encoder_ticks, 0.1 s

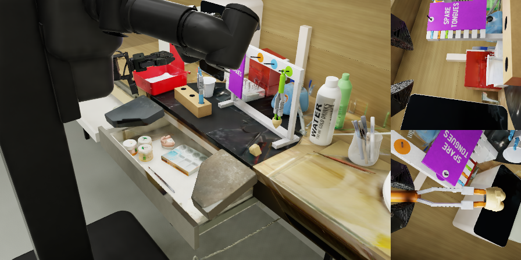R joints -78 -74 107 -155 56 51 31, 455 -104 366, 86 42 -30, 7 48 88, 18. L joints 27 47 -22 -109 -153 36 -9, 397 183 202, 91 -40 11, 41 91 -5, 48. Camera -380 -1075 737, 49 70 -52, 81 -58 -1
1159,1210,3263,283,2682,2634,2402,18,2355,2582,1794,803,307,2459,1941,48

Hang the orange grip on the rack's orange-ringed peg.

1156,1197,3311,309,2847,2616,2488,0,2355,2582,1794,803,307,2459,1941,48
